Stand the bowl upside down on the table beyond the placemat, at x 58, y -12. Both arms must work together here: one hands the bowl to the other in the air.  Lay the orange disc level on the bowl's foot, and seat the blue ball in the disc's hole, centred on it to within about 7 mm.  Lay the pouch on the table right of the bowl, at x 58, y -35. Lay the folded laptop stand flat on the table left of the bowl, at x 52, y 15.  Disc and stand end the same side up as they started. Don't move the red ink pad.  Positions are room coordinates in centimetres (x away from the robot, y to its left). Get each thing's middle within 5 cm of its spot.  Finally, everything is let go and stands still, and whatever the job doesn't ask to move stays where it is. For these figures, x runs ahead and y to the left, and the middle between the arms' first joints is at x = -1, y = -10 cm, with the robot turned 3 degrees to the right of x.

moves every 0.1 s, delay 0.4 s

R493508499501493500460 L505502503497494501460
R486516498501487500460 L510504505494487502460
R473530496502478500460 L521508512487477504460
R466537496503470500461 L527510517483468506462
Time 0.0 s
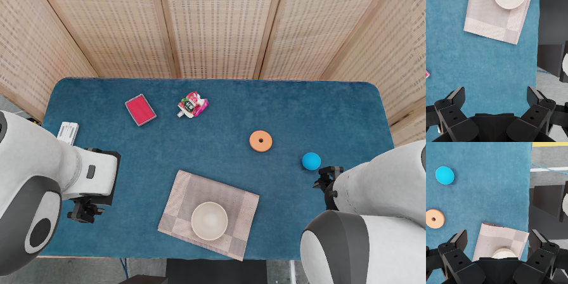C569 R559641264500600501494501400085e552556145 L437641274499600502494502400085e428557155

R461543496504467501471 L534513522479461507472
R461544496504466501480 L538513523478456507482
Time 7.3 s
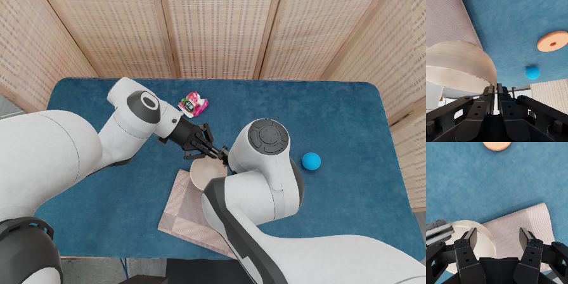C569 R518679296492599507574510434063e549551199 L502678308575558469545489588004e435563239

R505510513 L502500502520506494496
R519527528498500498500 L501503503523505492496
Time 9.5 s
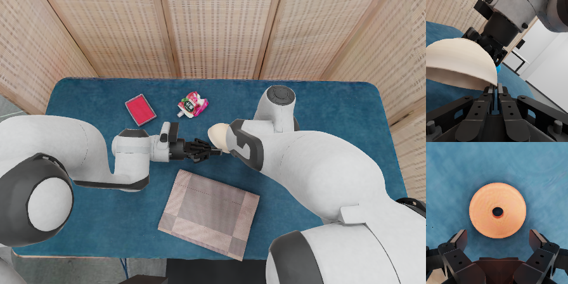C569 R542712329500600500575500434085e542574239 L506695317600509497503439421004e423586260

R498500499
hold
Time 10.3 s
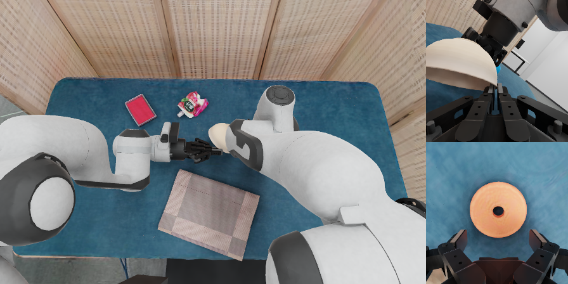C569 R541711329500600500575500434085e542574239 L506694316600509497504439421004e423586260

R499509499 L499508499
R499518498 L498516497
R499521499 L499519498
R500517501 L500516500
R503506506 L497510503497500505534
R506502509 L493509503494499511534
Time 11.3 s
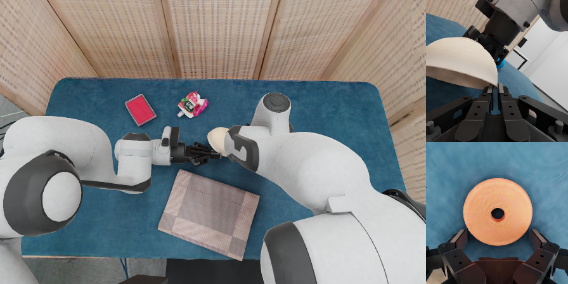C569 R542718329500600500575500434085e542578243 L504703317599517499510436424016e424588261

R500501500500500500460 L482510502492498516500
R501501500500500500460 L477508500494499513500
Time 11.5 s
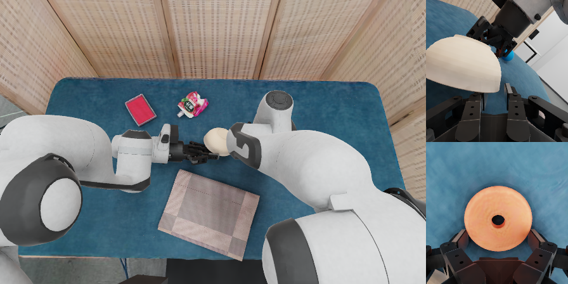C569 R542718330500600500575500434080e542578243 L501705317595530499520433428034e427583259

L468503501496499506500
L465498500
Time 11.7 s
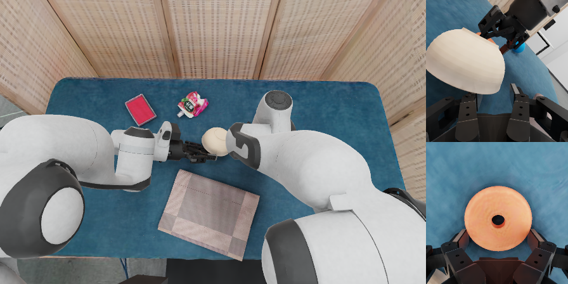C569 R542718330500600500575500434080e542578243 L499707318590543499531433433039e430580256

L471491499
L479488499
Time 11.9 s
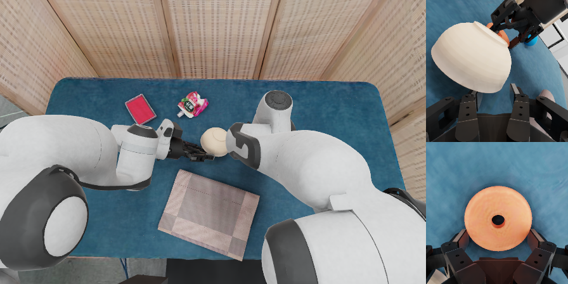C569 R542718330500600500575500434080e542578243 L494709318586552498539433436039e431578255

L493492498
L499499498
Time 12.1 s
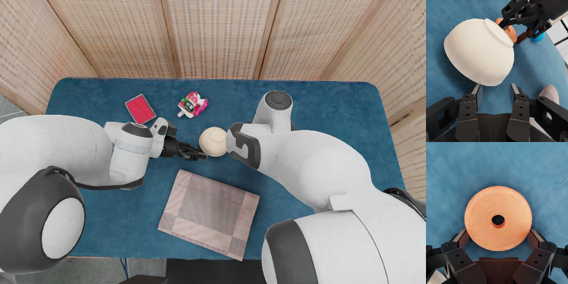C569 R542718330500600500575500434080e542578243 L487709319585553498541433438039e430577254

L500503499
hold
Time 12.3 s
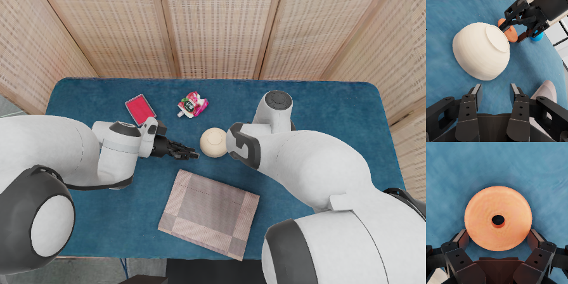C569 R542718330500600500575500433080e542578243 L482706319585553498540433437039e428575253

hold
hold
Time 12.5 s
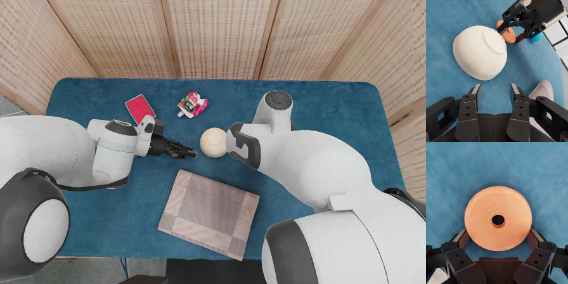C569 R542718330500600500575500433080e542578243 L482705319585553498540433438039e428574252

hold
hold
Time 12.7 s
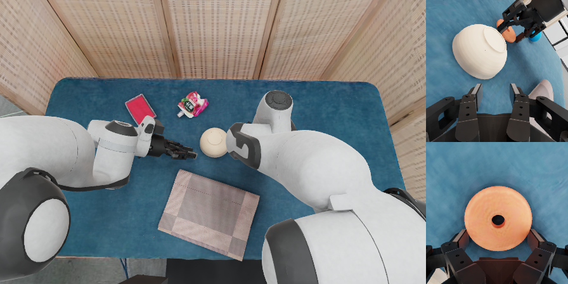C569 R542718330500600500575500433080e542578243 L482705319585553498540433438039e428575252

hold
hold
R500491500 L497492500
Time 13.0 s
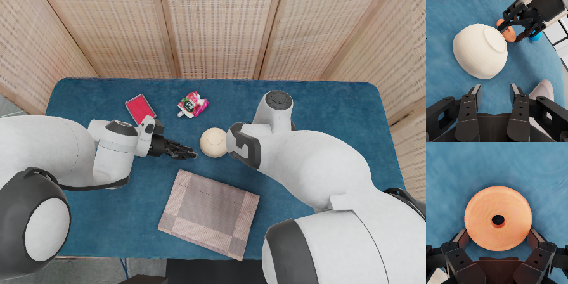C569 R542718330500600500575500433080e542578243 L482706319585553498540433438039e428575252

R500481500 L494484500500500502500
R495459500 L472486500498497507540
R490444499 L454495498497494511540
R467454497 L439503498496492513540
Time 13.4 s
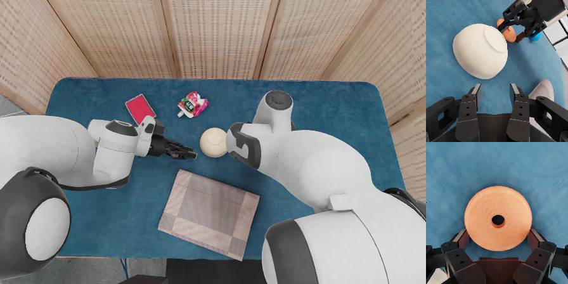C569 R543718330500600500575500433080e542578242 L482705319585553498540433438039e427574251

R448473495 L439502498496492514534
R433494496 L438499500496492515525
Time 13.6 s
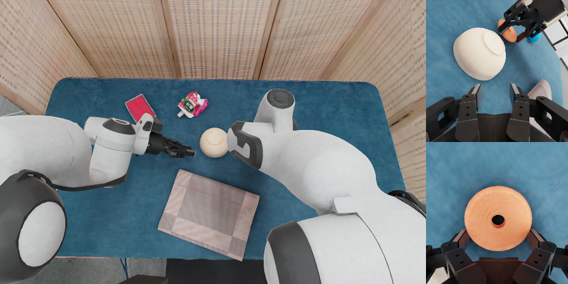C569 R543712330500600501575501434080e543574239 L477701320583556499544434439042e427571249

R434498498 L439499499495492514516
R444499500 L438501499495492514506
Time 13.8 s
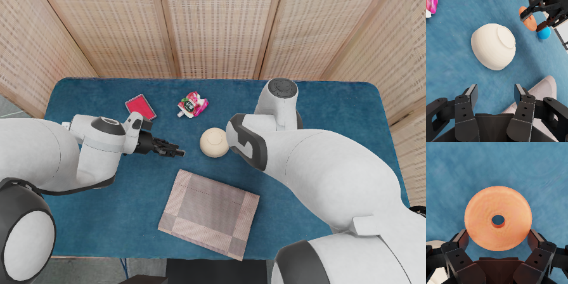C569 R538700330499600500575501433080e542570235 L464702320577564502554437444060e426569246

R448499499 L438502499495492515500
R462498499 L439500500496492515500
